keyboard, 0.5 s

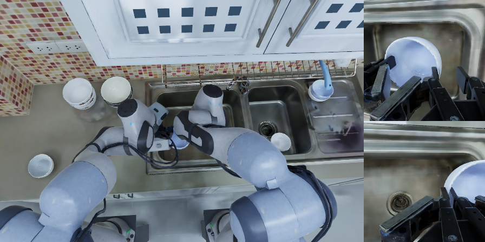R 37 1074 326, -19 96 -19, -98 -21 -6, 7. L -77 1040 318, 27 96 1, -96 27 -5, 32. Camera 1210, 0 93 35, 100 0 0

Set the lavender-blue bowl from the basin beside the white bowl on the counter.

R> x7 L> s1 x1
